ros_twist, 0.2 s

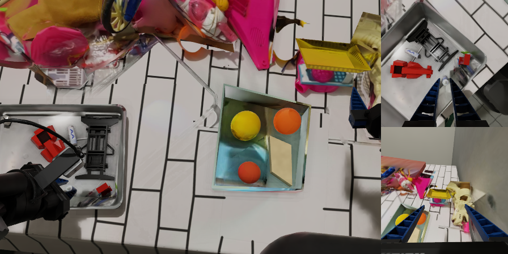R 438 -230 236, 80 10 -59, 13 -99 1, 101. L 239 353 49, 30 -27 -92, -66 -75 0, 23. Camera 125 85 1005, 27 3 -96, 10 -100 0

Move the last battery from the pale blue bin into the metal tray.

right_twist: {linear: {x: 0.000, y: 0.000, z: 0.000}, angular: {x: 0.00, y: 0.00, z: 0.00}}
right_gripper: {position: 0.101}
left_twist: {linear: {x: -0.002, y: 0.000, z: 0.146}, angular: {x: 0.00, y: 0.00, z: 0.00}}
left_gripper: {position: 0.027}
